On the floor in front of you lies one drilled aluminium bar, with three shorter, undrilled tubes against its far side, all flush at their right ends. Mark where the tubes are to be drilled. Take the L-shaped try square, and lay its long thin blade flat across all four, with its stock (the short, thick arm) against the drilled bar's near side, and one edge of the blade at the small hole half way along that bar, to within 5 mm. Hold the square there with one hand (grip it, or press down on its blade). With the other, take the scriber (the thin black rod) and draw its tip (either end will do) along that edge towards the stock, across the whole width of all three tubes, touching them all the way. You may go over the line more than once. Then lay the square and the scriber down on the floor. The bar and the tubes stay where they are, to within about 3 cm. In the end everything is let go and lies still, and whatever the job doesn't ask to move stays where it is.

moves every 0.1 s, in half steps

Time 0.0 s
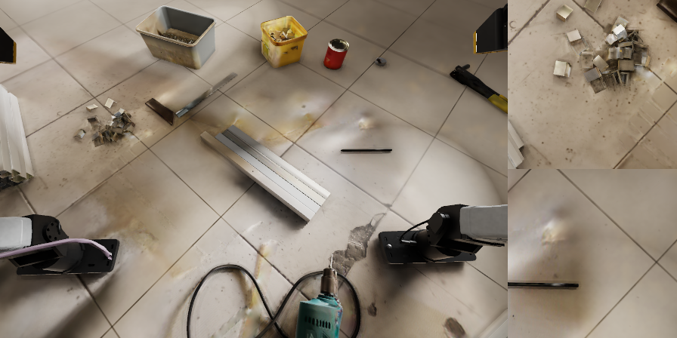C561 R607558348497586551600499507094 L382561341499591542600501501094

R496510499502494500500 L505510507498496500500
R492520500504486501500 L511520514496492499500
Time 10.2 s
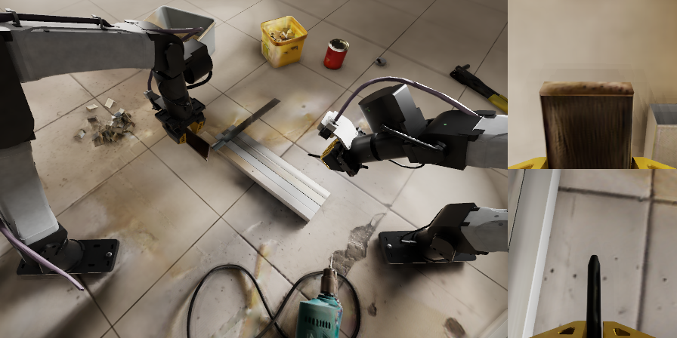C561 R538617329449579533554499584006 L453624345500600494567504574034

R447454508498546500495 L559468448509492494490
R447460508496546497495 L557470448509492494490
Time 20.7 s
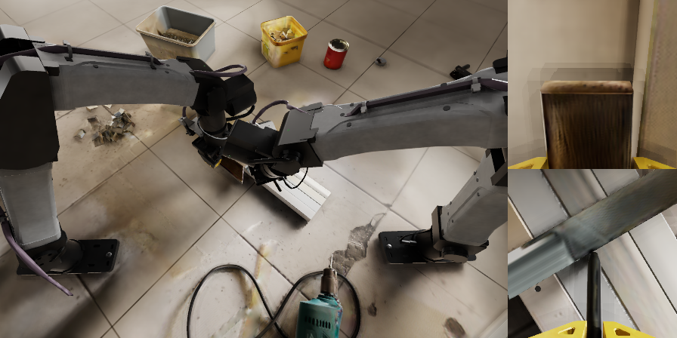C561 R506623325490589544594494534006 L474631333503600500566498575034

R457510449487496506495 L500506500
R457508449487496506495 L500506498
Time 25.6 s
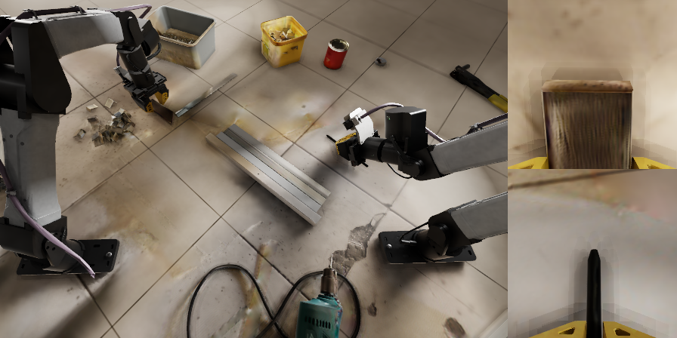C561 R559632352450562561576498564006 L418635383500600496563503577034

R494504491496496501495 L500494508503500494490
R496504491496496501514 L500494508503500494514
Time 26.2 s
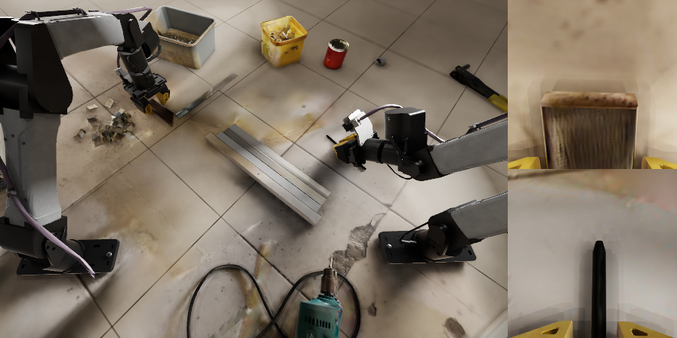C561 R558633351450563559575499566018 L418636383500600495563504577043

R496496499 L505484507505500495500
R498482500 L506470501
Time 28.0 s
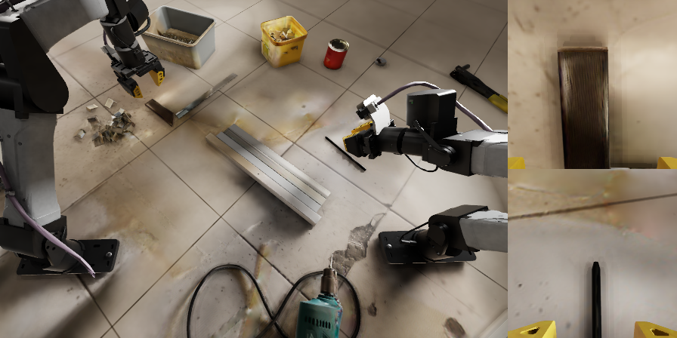C561 R560618347449563558575500566033 L418619385503600498563500577057

hold
hold
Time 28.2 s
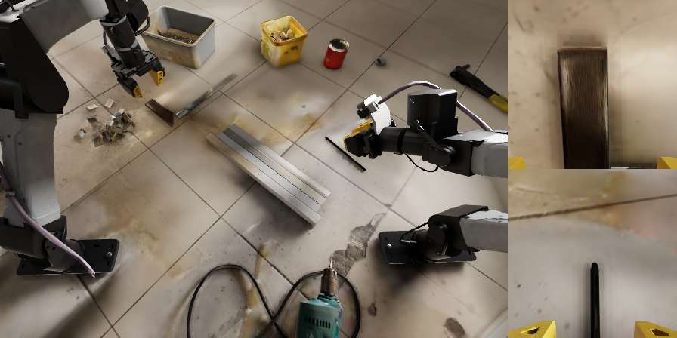C561 R560618347449563558575500566033 L418619385503600498563499577057

hold
hold
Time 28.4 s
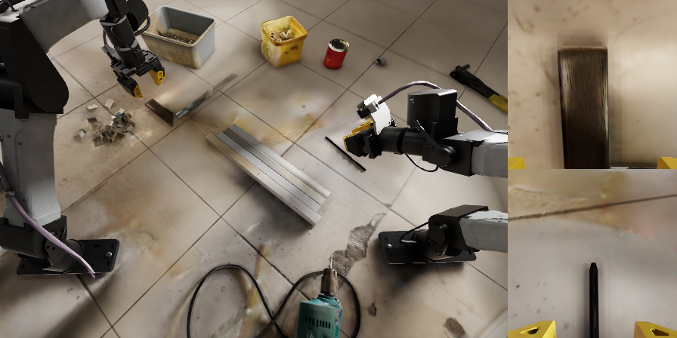C561 R560618348449563558575500566033 L418619385503600498563499577057

hold
hold
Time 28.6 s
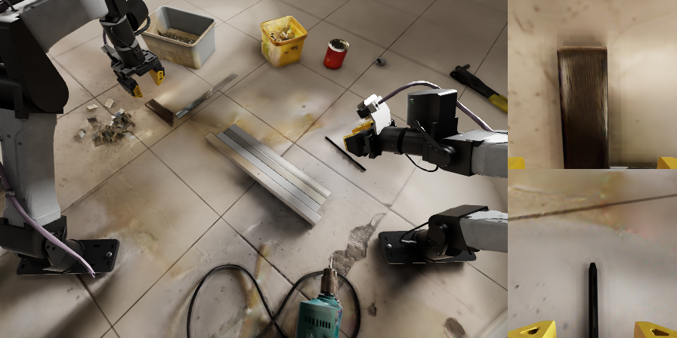C561 R560618348449563558575500566033 L418619385503600498563499577057

hold
hold
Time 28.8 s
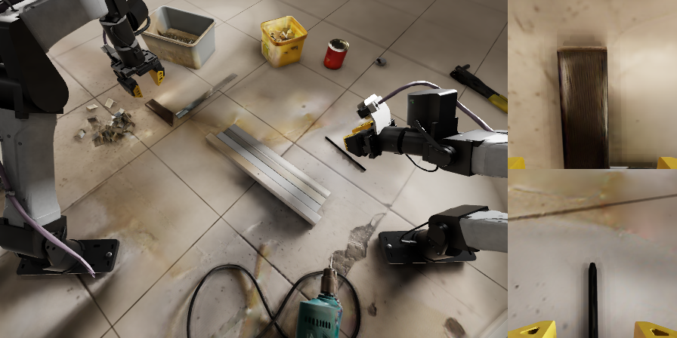C561 R560618348449563558575500566033 L418619385503600498563499577057

hold
L500504498
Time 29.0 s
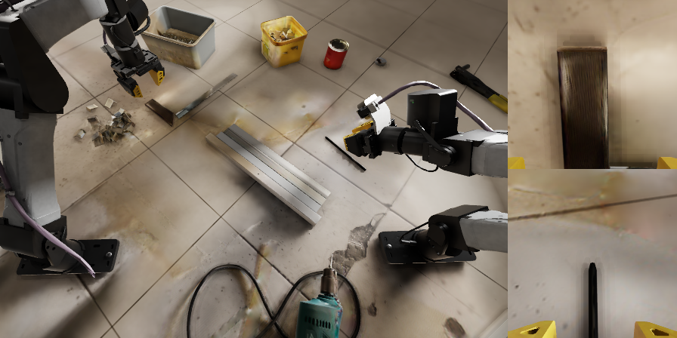C561 R560618348449563558575500566033 L418619385503600498563499577057

hold
hold
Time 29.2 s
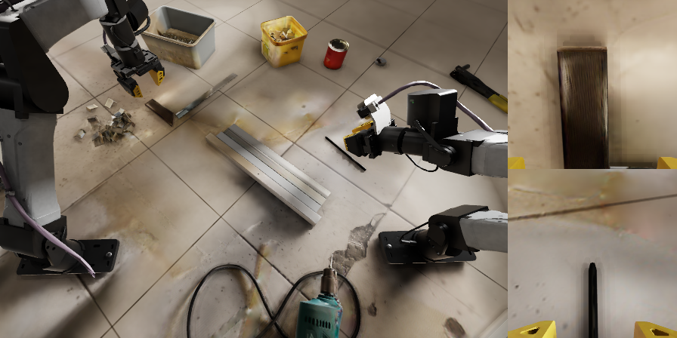C561 R560618348449563558575500566033 L418619385503600498563499577057

L498504500
L498504498
done
